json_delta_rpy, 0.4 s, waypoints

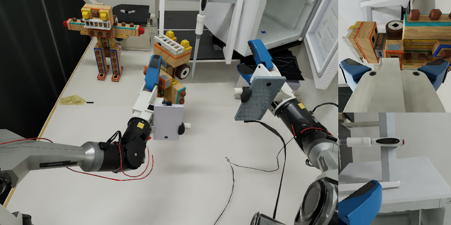R 413 -266 329, 93 37 9, -7 -7 100, 73. L 410 -21 239, 95 -32 -4, -4 3 -100, 29. Camera -136 -16 705, 66 -5 -75, -3 -100 5

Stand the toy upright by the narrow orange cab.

{"right": {"position": {"x": 0.0, "y": -0.1, "z": 0.1}, "grip": 0.52}, "left": {"position": {"x": -2.8, "y": 11.8, "z": -6.5}, "rotation": {"roll": -2.7, "pitch": -3.8, "yaw": -4.1}, "grip": 0.00}}
